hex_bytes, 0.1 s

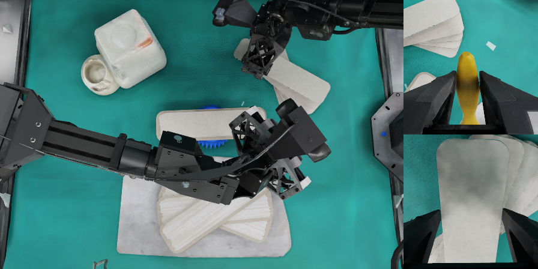R 139 756 330, 2 100 0, 49 0 87, 55. L 151 623 120, 58 69 43, 57 4 -82, 19. Camera 811, 0 98 20, 100 0 0

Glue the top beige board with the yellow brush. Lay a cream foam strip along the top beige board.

80080080080080080044C7F47BC7E080880B7F2C56
